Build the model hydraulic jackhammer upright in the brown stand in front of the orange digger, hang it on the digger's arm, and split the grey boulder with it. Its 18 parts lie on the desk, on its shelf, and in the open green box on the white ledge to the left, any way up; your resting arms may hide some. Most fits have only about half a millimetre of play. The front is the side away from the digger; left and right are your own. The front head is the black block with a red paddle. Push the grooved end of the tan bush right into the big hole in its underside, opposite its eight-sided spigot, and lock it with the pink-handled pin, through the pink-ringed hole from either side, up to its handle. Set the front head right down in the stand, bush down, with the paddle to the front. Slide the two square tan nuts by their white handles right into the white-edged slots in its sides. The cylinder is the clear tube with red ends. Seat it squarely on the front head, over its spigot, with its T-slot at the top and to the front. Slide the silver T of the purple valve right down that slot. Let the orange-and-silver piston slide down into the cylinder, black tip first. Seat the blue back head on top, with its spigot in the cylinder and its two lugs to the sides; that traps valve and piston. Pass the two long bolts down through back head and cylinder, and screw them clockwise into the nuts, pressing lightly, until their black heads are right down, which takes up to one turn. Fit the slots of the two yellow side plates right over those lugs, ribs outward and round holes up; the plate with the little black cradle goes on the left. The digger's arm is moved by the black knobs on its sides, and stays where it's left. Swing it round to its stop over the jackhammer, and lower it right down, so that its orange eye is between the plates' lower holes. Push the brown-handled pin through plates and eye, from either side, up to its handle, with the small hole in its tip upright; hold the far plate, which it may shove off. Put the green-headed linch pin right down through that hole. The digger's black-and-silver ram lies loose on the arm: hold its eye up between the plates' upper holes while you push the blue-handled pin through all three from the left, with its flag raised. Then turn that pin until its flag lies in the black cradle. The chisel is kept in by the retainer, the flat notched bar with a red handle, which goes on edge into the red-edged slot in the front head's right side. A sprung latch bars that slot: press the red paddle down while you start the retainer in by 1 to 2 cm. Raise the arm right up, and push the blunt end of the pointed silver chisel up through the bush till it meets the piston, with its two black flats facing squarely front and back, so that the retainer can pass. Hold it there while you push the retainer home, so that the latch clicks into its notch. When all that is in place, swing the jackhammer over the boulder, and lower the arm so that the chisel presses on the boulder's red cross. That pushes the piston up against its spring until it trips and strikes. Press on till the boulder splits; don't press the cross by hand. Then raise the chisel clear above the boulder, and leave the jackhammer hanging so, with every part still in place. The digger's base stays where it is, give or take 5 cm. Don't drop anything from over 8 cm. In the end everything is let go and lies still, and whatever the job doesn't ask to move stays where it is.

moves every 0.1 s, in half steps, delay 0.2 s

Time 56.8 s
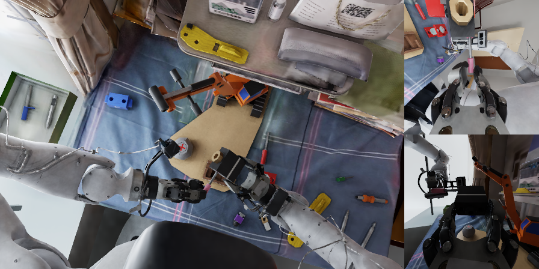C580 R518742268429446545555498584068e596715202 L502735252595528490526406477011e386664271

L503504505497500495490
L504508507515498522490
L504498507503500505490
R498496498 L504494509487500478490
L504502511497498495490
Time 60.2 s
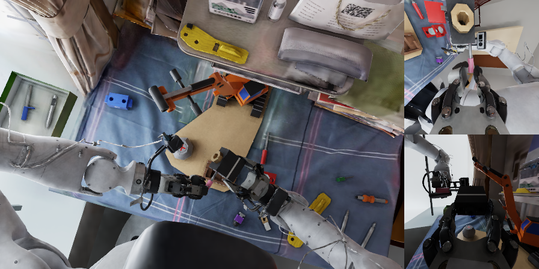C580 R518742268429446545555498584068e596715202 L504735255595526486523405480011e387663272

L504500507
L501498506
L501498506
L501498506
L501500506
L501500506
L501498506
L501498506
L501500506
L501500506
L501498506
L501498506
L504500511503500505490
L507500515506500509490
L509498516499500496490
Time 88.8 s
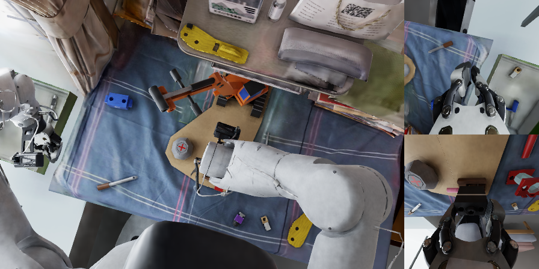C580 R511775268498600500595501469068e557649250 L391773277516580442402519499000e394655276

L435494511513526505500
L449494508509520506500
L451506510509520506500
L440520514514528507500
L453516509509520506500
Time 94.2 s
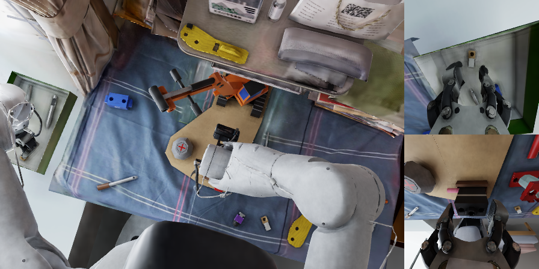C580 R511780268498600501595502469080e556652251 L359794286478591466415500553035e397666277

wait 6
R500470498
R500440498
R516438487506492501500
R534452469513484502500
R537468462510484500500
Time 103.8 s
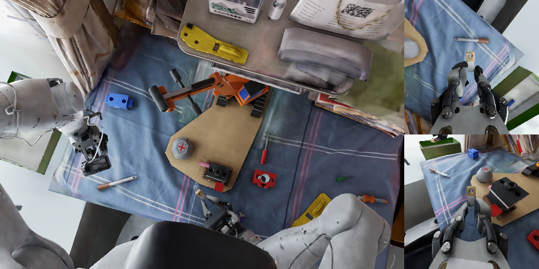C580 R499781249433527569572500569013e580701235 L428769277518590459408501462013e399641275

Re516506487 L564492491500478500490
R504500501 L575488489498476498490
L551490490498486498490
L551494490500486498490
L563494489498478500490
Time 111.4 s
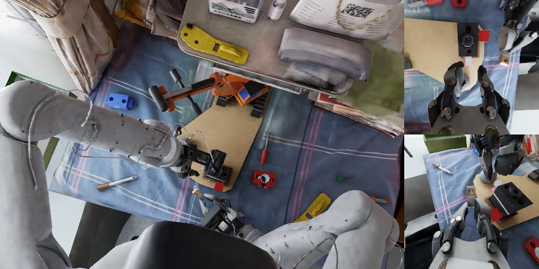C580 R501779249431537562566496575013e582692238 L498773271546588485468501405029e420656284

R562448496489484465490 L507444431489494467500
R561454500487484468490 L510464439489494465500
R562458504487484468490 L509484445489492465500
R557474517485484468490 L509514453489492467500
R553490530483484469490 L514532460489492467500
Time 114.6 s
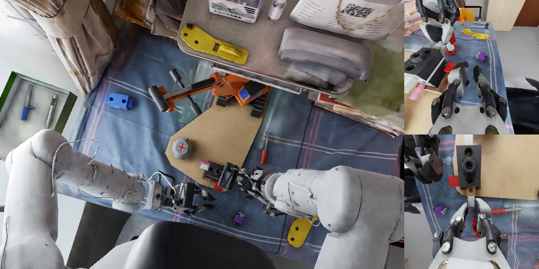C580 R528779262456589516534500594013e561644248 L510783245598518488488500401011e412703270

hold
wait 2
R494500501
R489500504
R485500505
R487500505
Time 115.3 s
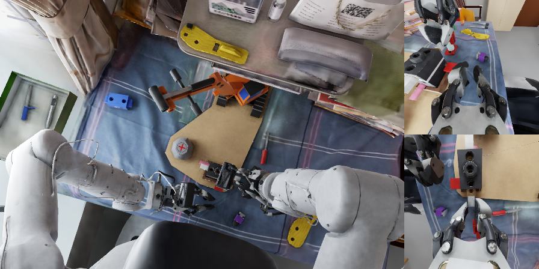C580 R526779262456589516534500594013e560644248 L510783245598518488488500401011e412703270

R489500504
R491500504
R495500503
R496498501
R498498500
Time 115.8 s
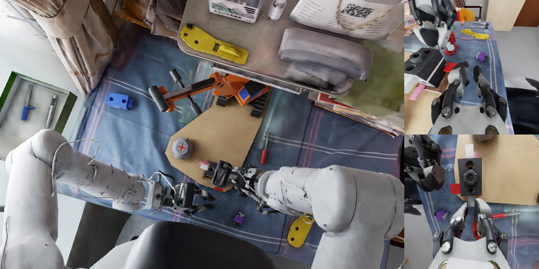C580 R523779263456589516534500594013e559644249 L510783245598518488488500401011e412703270

hold
R498500500500500500518
R498500500500500500518
R500500500500500500515
hold
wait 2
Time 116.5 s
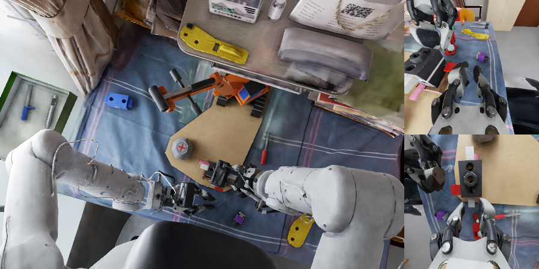C580 R523779263456589516534500594029e559644248 L510783245598518488488500401011e412703270

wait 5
R511476496
R523452493
R549464498499494496516
R564488501499490494516
R564500503501492494510
R535500503
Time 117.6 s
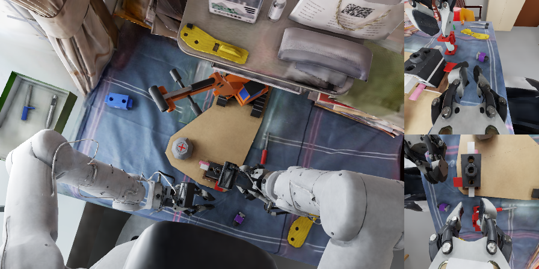C580 R529773262457589513531501595040e560638246 L510783245598518488488500401011e412703270

R527502503500498498525
R529504502500496498525
R533506502502496498516
R524504499500496498500
R520504500
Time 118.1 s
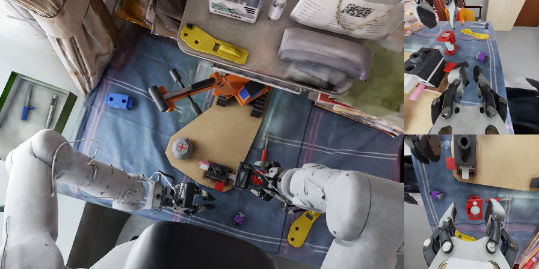C580 R539774262459591512527500596068e562638245 L510783245598518488488500401011e412703270

R517502503500498498500
R515504501
R515502501500496498500
R514502499
R512502500
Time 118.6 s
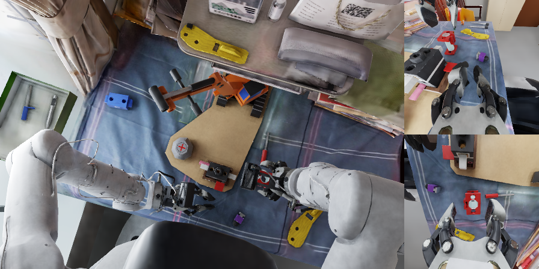C580 R544775262461591510525500597070e563639245 L510783245598518488488500401011e412703270

R506502499
hold
hold
hold
R500512502500498500493
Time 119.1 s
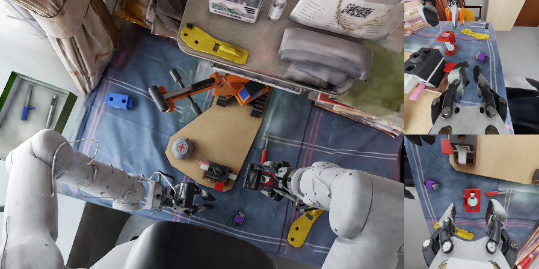C580 R546775262461592510524500597070e564639246 L510783245598518488488500401011e412703270

R500520502500498500493
R500522500500500498495
R500518498
R500514500
R498514500
R498514502
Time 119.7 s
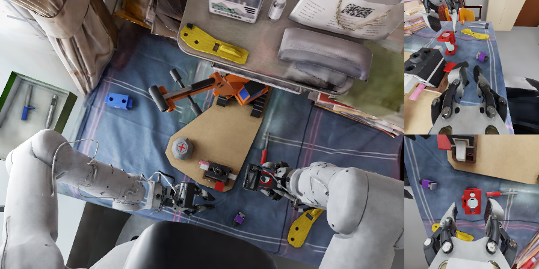C580 R546779262462592509523500597063e564643247 L510783245598518488488500401011e412703270

R498516500
R500510500
R500504500
hold
hold
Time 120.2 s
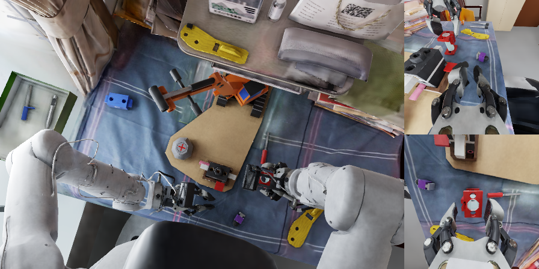C580 R546782262462592509523500597063e564645248 L510783245598518488488500401011e412703270

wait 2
R498502500500500500460
R498500500500500500460
R498500500500500500460
R498500500500500500460
R498500500500500500460
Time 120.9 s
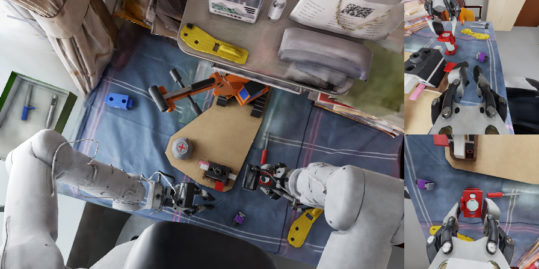C580 R546782262462592509523500597049e564645248 L510783245598518488488500401011e412703270

R498500500500500500460
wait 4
R500474500
R500448500
R493428504
R485422505
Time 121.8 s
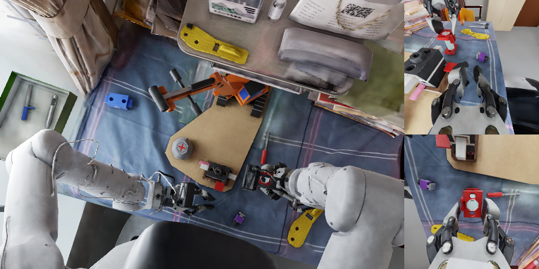C580 R546779262462592509523500597049e563643247 L510783245598518488488500401011e412703270

R465418509502502502490
R449414510502504502490
R439414510502504502490
R439414510502504502490
R435440511502504502490e482454463
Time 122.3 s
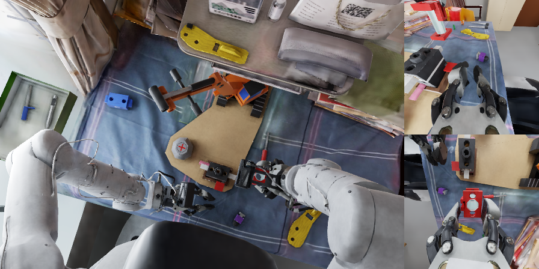C580 R538760263461592510526500597049e558626239 L510783245598518488488500401011e412703270

R431466512502504502490e490476480
R436480507500504502490
R444496505500504502490
R450510506
R456514505500502502490e503516516
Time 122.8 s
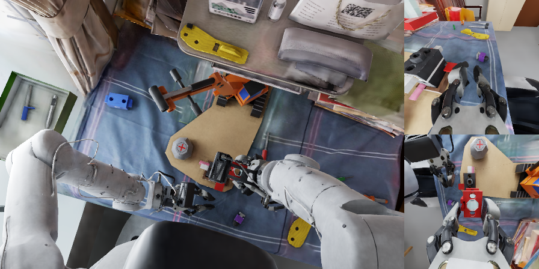C580 R522749266461591513531500595049e553617233 L510783245598518488488500401011e412703270

R464510505e513516512
R470508504500504502490
R480506502
R490508500
R494512501e514514509
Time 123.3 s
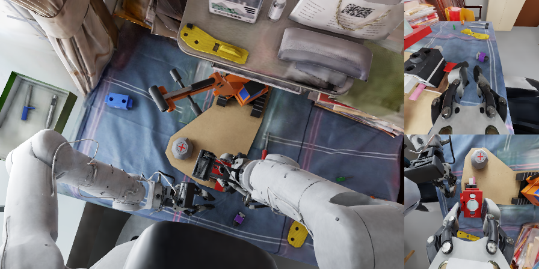C580 R513752267461591515533499594049e552620236 L510783245598518488488500401011e412703270

R496514501e517516513
R494514501
R496514501
R496512503
R498506500
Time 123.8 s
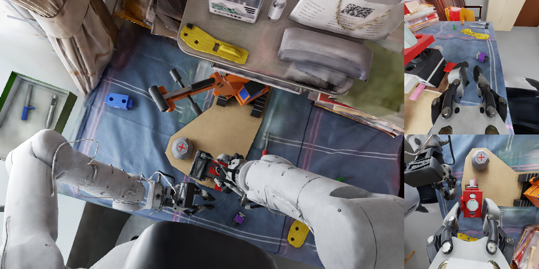C580 R511755267461591515534499594049e554623238 L510783245598518488488500401011e412703270

Re509504502
Re510504500
hold
hold
hold
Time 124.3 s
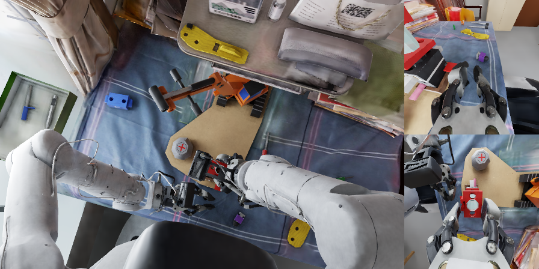C580 R511756267461591515534499594049e554624239 L510783245598518488488500401011e412703270

hold
R498504500502494500490
R498506500502488498490
R498508500502492498490
R502508502
R502508500e513510505
R502508502e515510505
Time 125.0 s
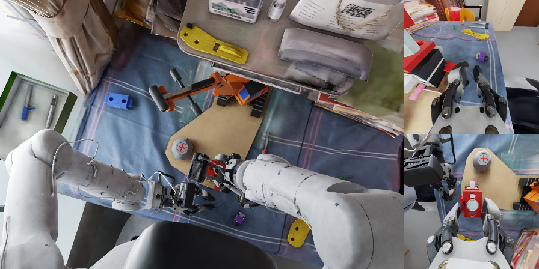C580 R510757267461591514528498596049e554625240 L510783245598518488488500401011e412703270

R498504502
hold
hold
hold
R500502502
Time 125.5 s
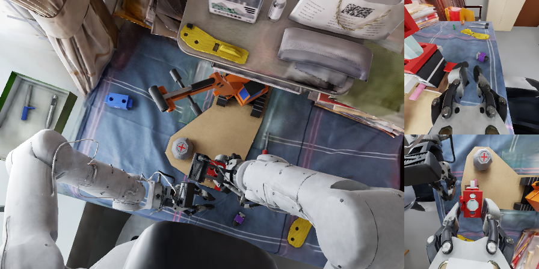C580 R511759267461591513528498596049e555627241 L510783245598518488488500401011e412703270

R500504502
R500506500
R502508500
R502506500
R500504500
R500504500
R502504500
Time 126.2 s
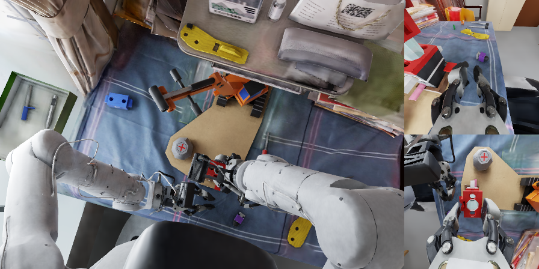C580 R511759267461591514528498596049e555627241 L510783245598518488488500401011e412703270

R502504500
R500504500
R500504500
R502504500
R502504500
R500504500
R500504500
R502504500
R502504500
R502504500500500500519
R502504500500500500519
R502504500500500500516
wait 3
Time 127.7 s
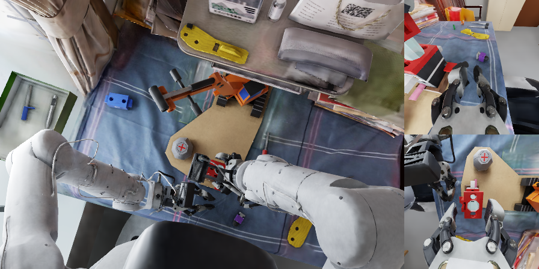C580 R510760267461591514528498596065e556627241 L510783245598518488488500401011e411702270

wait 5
R505482497500504500500 L473494509502500510500
R511464494498508500500 L445488519504500520500
R515452493498510500500 L430482528507502523500
R509468496 L457484519505502515500
R503476495498512502500 L457484519505502515500
R498476492496522501500 L442484518504502522500
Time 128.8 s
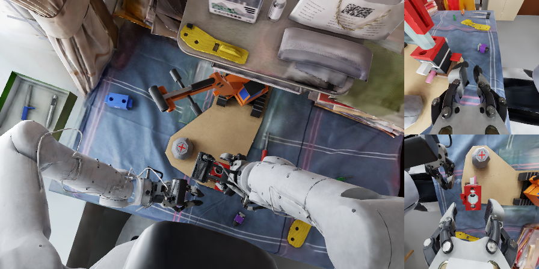C580 R513754266462591515533498594066e557623237 L500781248595530489488501401010e405693273

R498472492496524501500 L432480528505502525500
R496480493498514502500 L459484518503502516500
R500490490498516500500 L457484519505502515500
R502496487496522501500 L441486520506502521500
R501496484494524501500 L433480530507500525500
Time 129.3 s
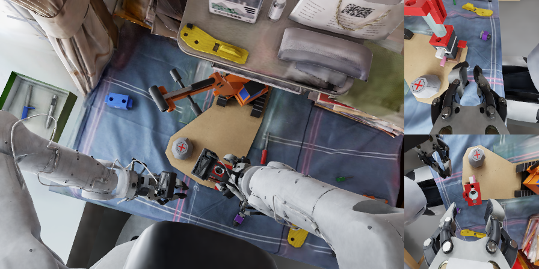C580 R514749265464591519548501588066e559619233 L488778253588546489486503401010e397679275

R500498488496514501500 L459486518503500516500
R501504485496514499500 L460488524503502516500
R505512483494522499500 L445492531505502524500
R503518475492524500500 L440486545507502525500
R503518475492524500500 L447490550507502525500
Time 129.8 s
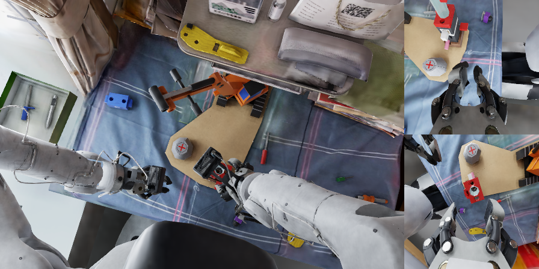C580 R515749263468592522562503578066e561618233 L474776258578562489484503401010e390666273

R501518475494524499500 L451496559507500525500
R501518475494526499500e521522512 L451496561505500525500
R501518473492524500500e523522512 L456502566505500525505
R501516475492524502500 L463506571505500525505
R502516477494524501500 L465508570505500525500
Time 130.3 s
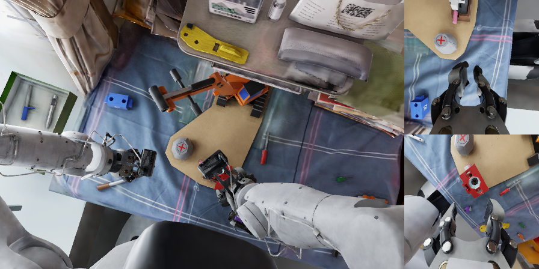C580 R517754258475594524579505561066e563622235 L461775271561579492482503402011e388654271

R500510482494516501500 L477504549505500515500
R500510482494514501500 L480504551503500516512
R503514483494520499500 L473508558502500520512
R502518477494524499500 L472508575507500523508
R498510482496516501500 L480504551503500516500
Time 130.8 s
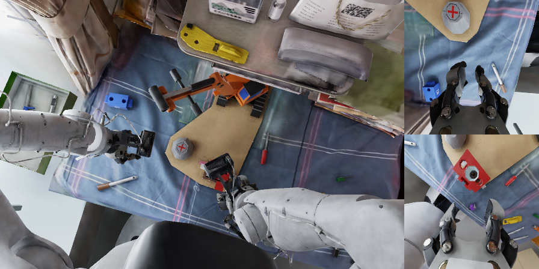C580 R519758254480595524589507546066e566627238 L453777284545589493482502402022e393650274

R500510480494514501500 L481504549503500516512
R502514481494520499500 L473508560504500522512
R502518477492524500500 L471510571505500524508
R498512482494516501500 L481508547501500516500
R501510484496516501500 L479508547501500516512
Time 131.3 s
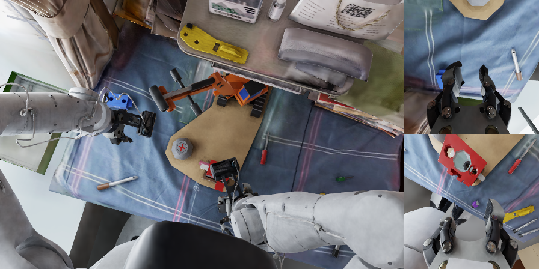C580 R520761250486596523595507529066e568632240 L446779299528596497483502402037e400648278

R503512483494520499500 L471510557502500522512
R502516477492524500500 L470510571505500524508
R499510486496516501500 L481508547503502516500
R501512485496516501500 L479508547503500516513
R505514483494522501500 L472510555502500522512
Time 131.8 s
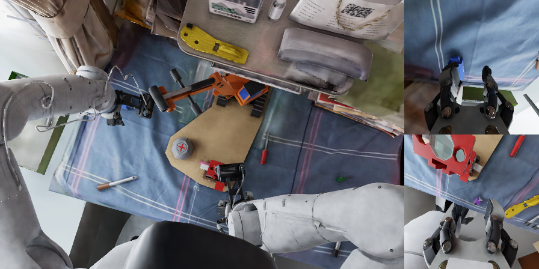C580 R521765247490597521599507512066e570638243 L440781313512599499483501401049e409650281

R503516477494524499500 L469512569503500524508
R501510485496516499500 L481510547501500516500
R500516482494522501500 L492506520501500506500
R505522476492534500500
R506528468490538500500
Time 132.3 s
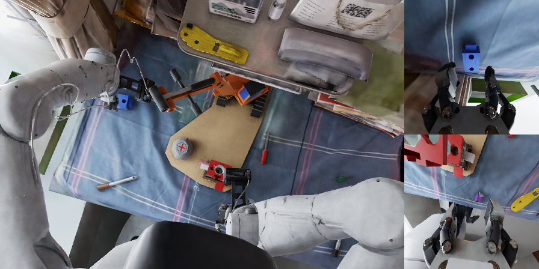C580 R523768243495598518600506494066e573644244 L434783325496600500483500401061e417655284

R506530468490536500500e522554506
R506536470490536500500e517558505
R505540473492534500500
R502532479494524499500
R503526483494518499483
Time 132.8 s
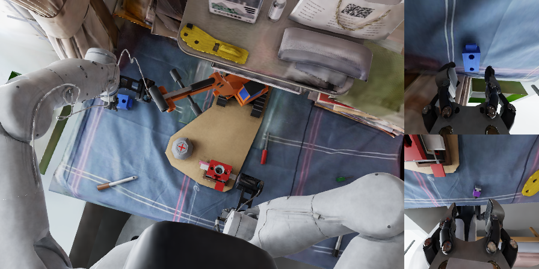C580 R526776236501599512593503463066e576655246 L434784325496600500483499401061e418655284

R502524489496516499483
R502522491498512498488
R502518491498510500500
R502516491498508500500
R502514491498510500500
